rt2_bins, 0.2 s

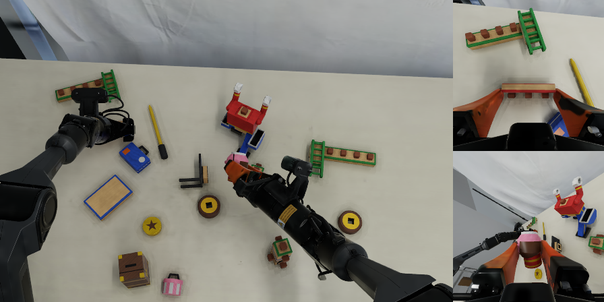R 351 -48 203, 70 68 -21, 28 -53 -80, 42. L 524 280 26, 50 5 -87, 8 -100 -1, 99. Camera -17 -42 989, 46 2 -89, 4 -100 0

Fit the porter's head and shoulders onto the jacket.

0 128 128 128 128 128 128 255 130 128 125 128 128 128 0
